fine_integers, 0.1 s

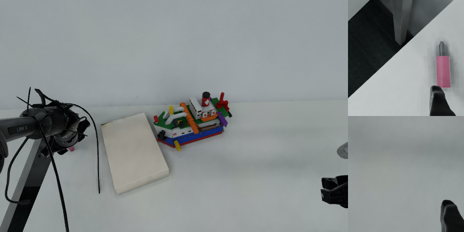R 231 -275 173, 61 4 -79, 7 -100 0, 21. L 434 372 50, 34 37 -86, 75 -66 1, 30. Camera 37 36 585, 68 1 -73, -1 -100 -3
23120,-27482,17269,-29513,-1081,-10047,2136,43429,37158,5005,-25942,-11737,-7028,3004

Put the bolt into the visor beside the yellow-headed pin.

23126,-27484,17260,-29514,-1075,-10045,2074,43557,37180,4935,-25930,-11785,-7005,3144
